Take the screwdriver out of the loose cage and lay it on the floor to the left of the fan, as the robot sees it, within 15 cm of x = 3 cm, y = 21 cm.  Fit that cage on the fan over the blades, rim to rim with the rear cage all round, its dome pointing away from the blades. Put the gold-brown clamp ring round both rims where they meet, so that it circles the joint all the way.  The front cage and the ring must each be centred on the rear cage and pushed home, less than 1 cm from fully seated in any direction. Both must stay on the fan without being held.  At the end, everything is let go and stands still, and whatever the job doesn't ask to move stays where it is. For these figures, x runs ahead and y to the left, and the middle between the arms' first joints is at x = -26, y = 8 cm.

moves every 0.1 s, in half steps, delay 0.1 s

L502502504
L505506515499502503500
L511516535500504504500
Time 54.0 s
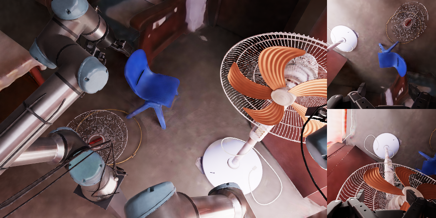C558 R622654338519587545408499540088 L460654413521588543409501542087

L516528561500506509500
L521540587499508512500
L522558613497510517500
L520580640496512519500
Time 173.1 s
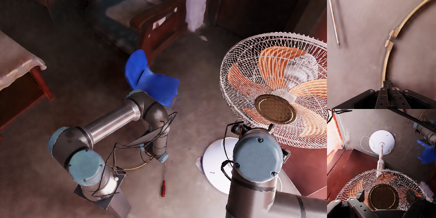C558 R570652325538578550421500561088 L487916431500600500403500526003

L515500495
L514500496
L512500497
L512500497
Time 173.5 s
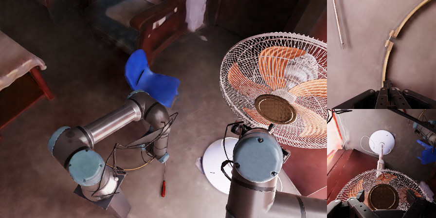C558 R570652325538578550421500561088 L488916431500600500403500526003

L510500498
L510500498
L510500498
L510500498
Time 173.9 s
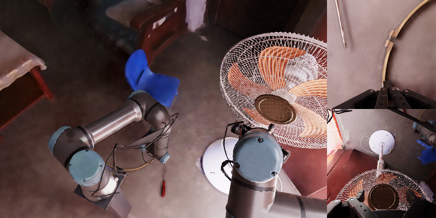C558 R570652325538578550421500561088 L490916431500600500403500526003

L508500499
L508500499
L508498499
L508498499
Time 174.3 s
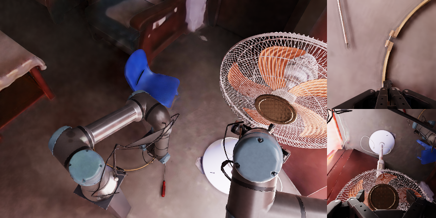C558 R570652325538578550421500561088 L491916430500600500403500526003

L510500498
L508500499
L506500499
hold
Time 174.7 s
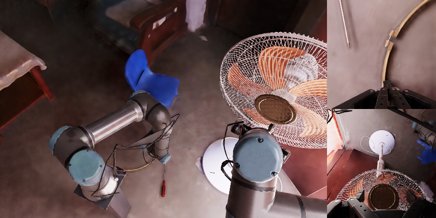C558 R570652325538578550421500561088 L492916430500600500403500526003

hold
hold
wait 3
L499500498500500500517
L499500498500500500517
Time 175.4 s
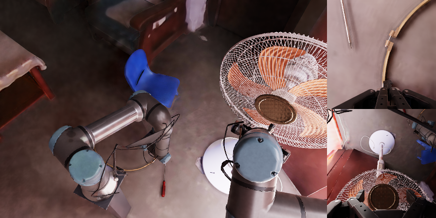C558 R570652325538578550421500561088 L492916430500600500403500526003

L499500498500500500518
L500500500500500500517
L498500501500500500509
hold
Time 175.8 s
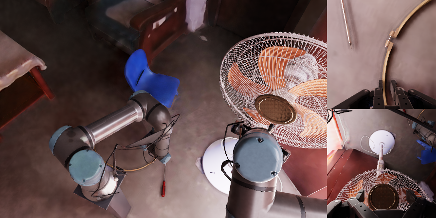C558 R570652325538578550421500561088 L492916430500600500403500526020

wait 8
L498454501500500500509
L496408502502500499509
L480370515505498498514
L465348529509498496514
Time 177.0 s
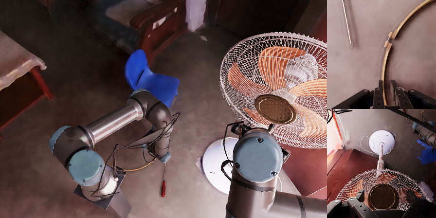C558 R570652325538578550421500561088 L492912430500600500403500526023

L446338541513496494511
L433336551516496493509
L444376542515496494509
L441376546515496494507
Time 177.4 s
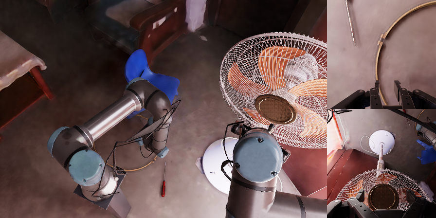C558 R570652325538578550421500561088 L486893435502600505403501525035

L436372548517496495505
L430360555519496494508
L424348560521496493505
L420342562520496491508
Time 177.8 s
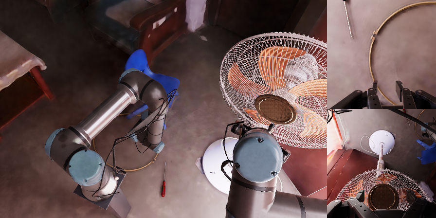C558 R570652325538578550421500561088 L479878441505599512403502523041

L438378547515496494508
L438376547515496494505
L436374548516496493508
L430362555518496492505
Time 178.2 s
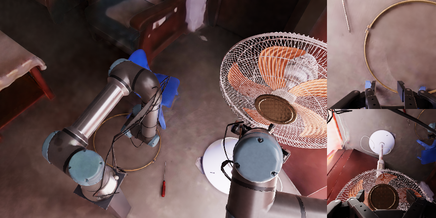C558 R570652325538578550421500561088 L471861447508598519402503522049

L425350562518496492507
L423346569520496491507
L442380552515496494508
L443382558515496495507
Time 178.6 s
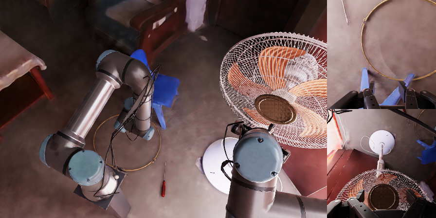C558 R570652325538578550421500561088 L462844455510596526402505521054

L445380564515496495505
L443370578515496495500
L439362590515496494500
L439358599513496494500
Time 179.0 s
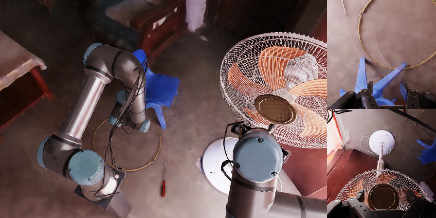C558 R570652325538578550421500561088 L455829463512594533402506519060

L453392578509498496500
L456392583509498496500
L458390593509498496500
L457380605511498495500
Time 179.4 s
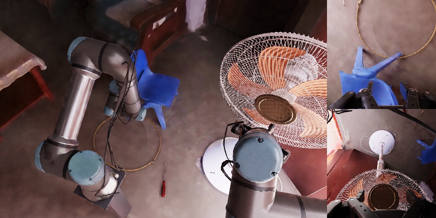C558 R570652325538578550421500561088 L449814473513592537402507518060

L453370617511498495500
L464398591509498496500
L463396593509498496500
L460392597509498496500
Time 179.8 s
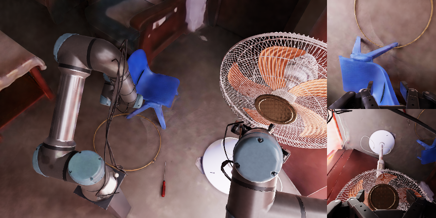C558 R570652325538578550421500561088 L444800486515590541402508518060

L458382608509498496500
L453372617509498496500
L464398592507498497500
L463396595507498497500
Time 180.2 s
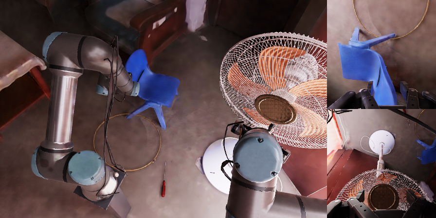C558 R570652325538578550421500561088 L439787498516588545402509517060

L473426567505498498500
L482448547
L490468526
L495484513
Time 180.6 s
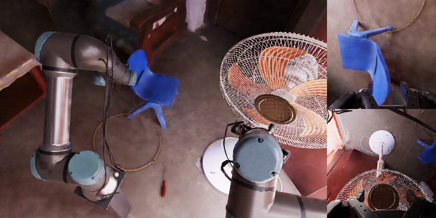C558 R570652325538578550421500561088 L435778507516587547402509517060

L499492507
L500496504
hold
hold
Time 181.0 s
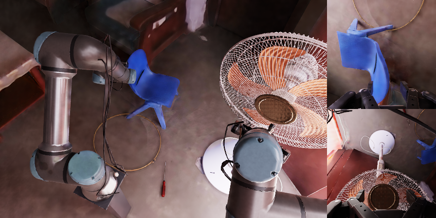C558 R570652325538578550421500561088 L435776508516587547402509516060

hold
L504514514500498496500
L512556541499492487500
L521612572497482477500
L527666595494476468500
L528690597493472464500
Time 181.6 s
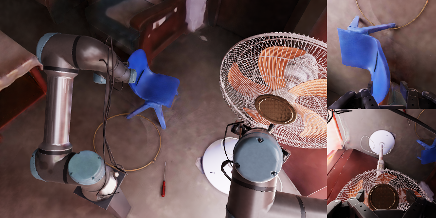C558 R570652325538578550421500561088 L436781513519586548402514513060

L522674580493476468500
L515630553495482478500
L508584529496488486500
L504546514499494492500
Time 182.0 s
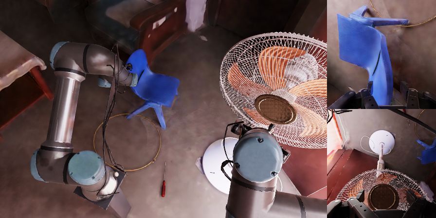C558 R570652325538578550421500561088 L439801523525584548404527503060

L502524505
L500516500
L497514497
L497514497
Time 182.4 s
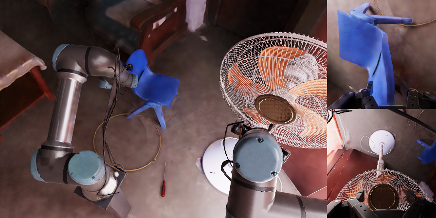C558 R570652325538578550421500561088 L440804525527584548404529502060

L497514497
L497512497
L496512495
L496512495
L496512495
L484474470
L473436444
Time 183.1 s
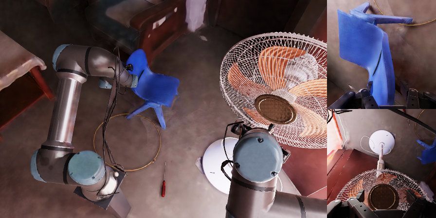C558 R570652325538578550421500561088 L440804525527583548405530502060

L467404412
L466378393
L466370375
L475400399
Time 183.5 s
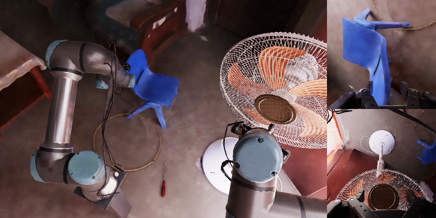C558 R570652325538578550421500561088 L436794516526584548404530501060

L477400394
L484432424
L489452446
L493474468
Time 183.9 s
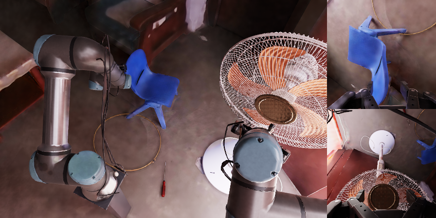C558 R570652325538578550421500561088 L433782504526584548404530501060

L496488482
L498494490
L499498494
hold
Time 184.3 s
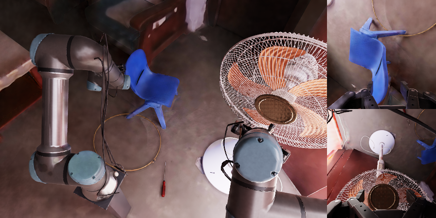C558 R570652325538578550421500561088 L433780501526584548404530501060

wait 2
L499512492501502502500
L493540475504508509500
L484580448508518518500
L475624413512528527500
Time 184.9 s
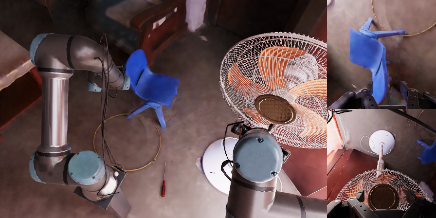C558 R570652325538578550421500561088 L432781500526584548404528503060

L466654379516538537500
L459666352519544542500
L455660334519546544500
L453642330519546544500
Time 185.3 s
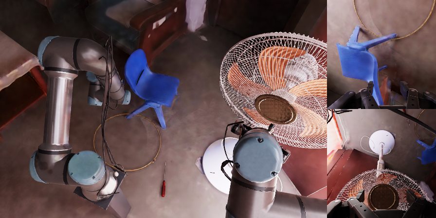C558 R570652325538578550421500561088 L429798488522584550403515518060

L457614344517540538500
L467580377512532532500
L476550417507522521500
L486530449504512514500
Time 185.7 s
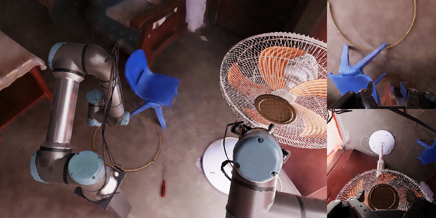C558 R570652325538578550421500561088 L424812469517583553406497535060

L492516473501506506500
L496510486
L499506492
L498506496
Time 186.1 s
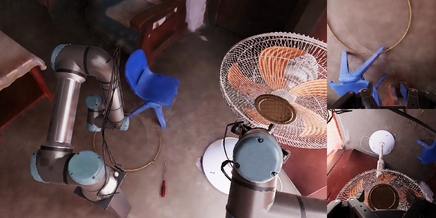C558 R570652325538578550421500561088 L422814465516583554408493538060

L499504498
L499504498
L499504498
L499504498
L499504498
L499504498
hold
L502510505501502502500
L505528522502504505500
L513558544506510508500
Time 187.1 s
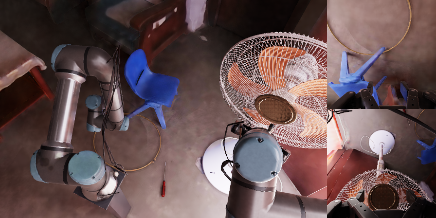C558 R570652325538578550421500561088 L422815465516583553408493538060

L523594571508516514500
L532632591511522519500
L542666606511528526500
L549694612514532531500
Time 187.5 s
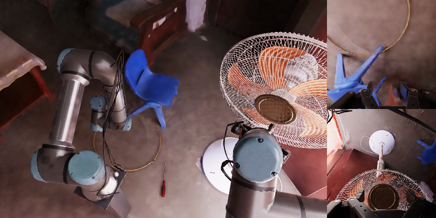C558 R570652325538578550421500561088 L425825472514582555411487543060

L555716609515536535500
L559730599516538537500
L559736583516538537500
L558732566516538537500
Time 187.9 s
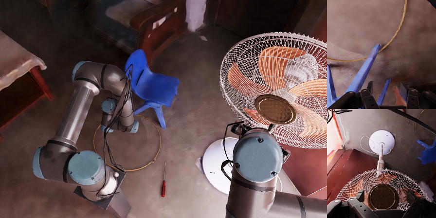C558 R570652325538578550421500561088 L431850485511581558421472554060

L553720546515536535500
L546698530515532533500
L540672515513528529500
L531638506511522524500
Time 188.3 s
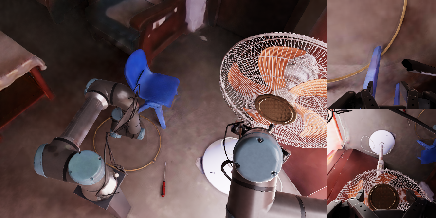C558 R570652325538578550421500561088 L437877492508579561435458563060

L522600501508516518500
L514564498505510511500
L508536499503506507500
L504518500
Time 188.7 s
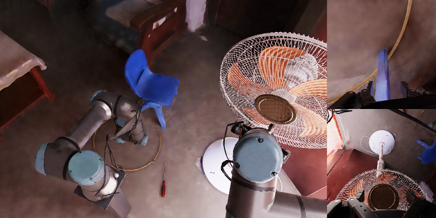C558 R570652325538578550421500561088 L440891492507577564443450566060

L503506501
hold
hold
hold
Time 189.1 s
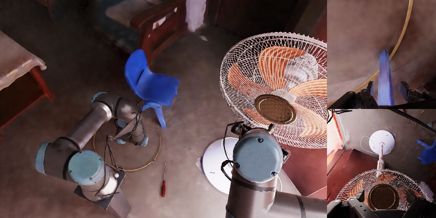C558 R570652325538578550421500561088 L440893492506577564445449566060

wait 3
L502500504500500500506
L502502504500500500506
L502504505500500500506
L501506506500500500506
L500508504
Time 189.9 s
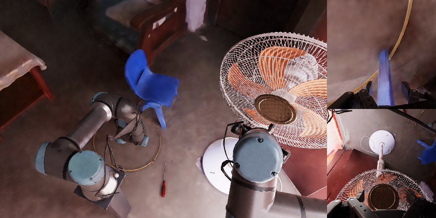C558 R570652325538578550421500561088 L441893493506577564445449566065

L500508504
L499508503
L499508503
L499508503
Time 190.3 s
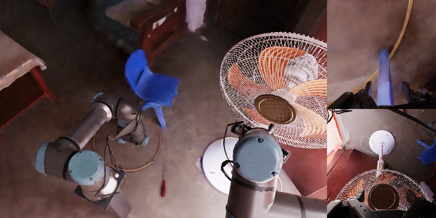C558 R570652325538578550421500561088 L441893493506577564445449566066

L499508503499500498506
L499508503499500498506
L499508503499500498506
L499508503500500500506
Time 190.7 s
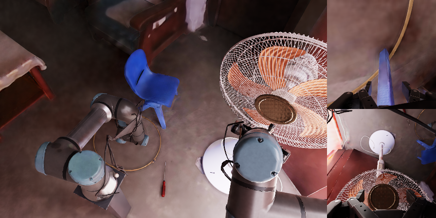C558 R570652325538578550421500561088 L441894494507577564445449566068

L499508503
L499508503
L499508503
L499508503
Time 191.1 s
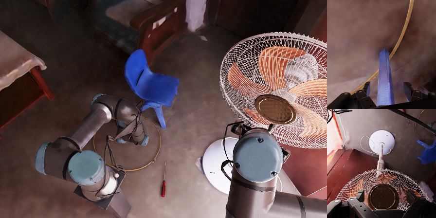C558 R570652325538578550421500561088 L441895494507576564445449566072

L500508504
L500508504
L500508504
L500508504
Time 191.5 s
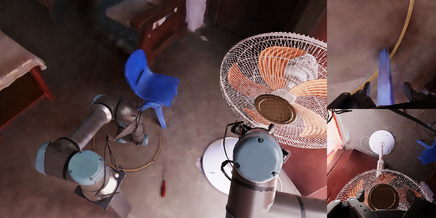C558 R570652325538578550421500561088 L441896495507576564445449566072

L499508503
L499508503
L497510503
L497510503
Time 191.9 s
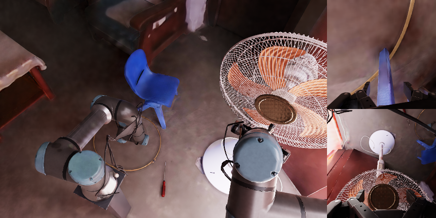C558 R570652325538578550421500561088 L441896496507576564445449566072

L497508503
L499508503
L499506503
L499508503
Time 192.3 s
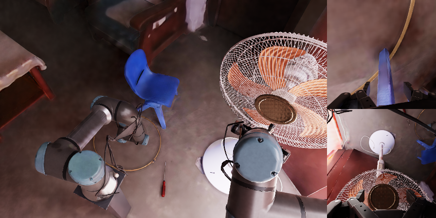C558 R570652325538578550421500561088 L441897496506576564445449566072

L499508503
L499508503
L499508503
L499508503
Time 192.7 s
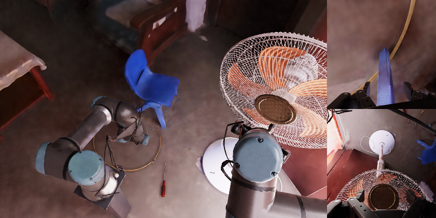C558 R570652325538578550421500561088 L441898497506576564445449566072

L499508503
L499508503
L499508503
L499508503
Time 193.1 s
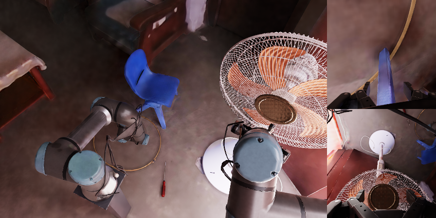C558 R570652325538578550421500561088 L441898497506576564445449566072

L499508503
L499508503
L499508503
L499508503
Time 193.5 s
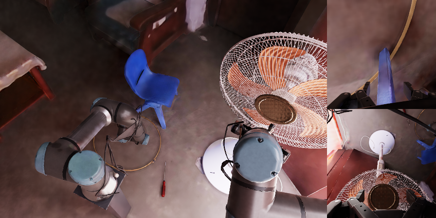C558 R570652325538578550421500561088 L441899498506576564445449566072

L500508504
L500508504
L499508503
L499508503
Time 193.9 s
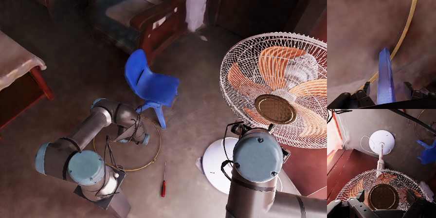C558 R570652325538578550421500561088 L441900499506576564445449566072

L499508503
L499508503
L499508503
L497508503
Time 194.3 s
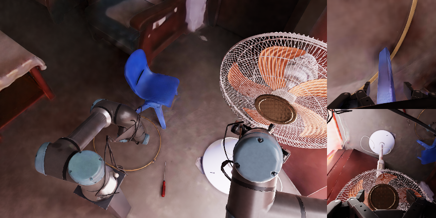C558 R570652325538578550421500561088 L441900499506576564445449566072

L497508503
L497508503
L499508503
L499508503
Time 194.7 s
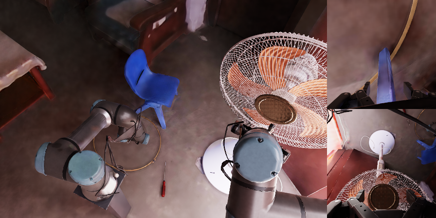C558 R570652325538578550421500561088 L441901500506576564445449566072

L499508503
L499508503
L500508504
L500510504
